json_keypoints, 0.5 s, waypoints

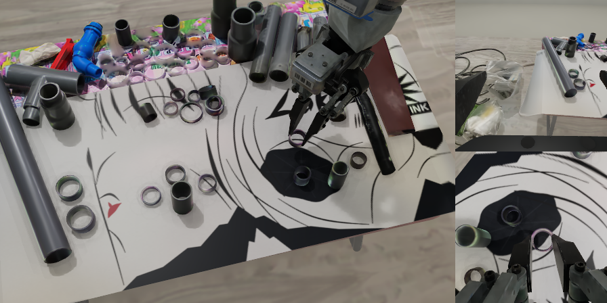R 486 -144 43, -11 45 -89, 96 27 2, 20. L 415 320 217, 91 -28 -30, -29 -96 2, 101. Camera 221 154 705, 39 -27 -88, -57 -82 0
{"right": {"points": [499.1, -198.5, 149.7, 466.6, -149.9, 43.0, 505.4, -138.9, 43.9]}, "left": {"points": [305.7, 353.7, 252.2, 398.0, 262.2, 217.5, 432.7, 378.5, 215.6]}}

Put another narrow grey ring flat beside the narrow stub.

{"right": {"points": [476.1, -208.0, 125.7, 435.8, -162.2, 18.8, 487.0, -146.2, 19.9]}}
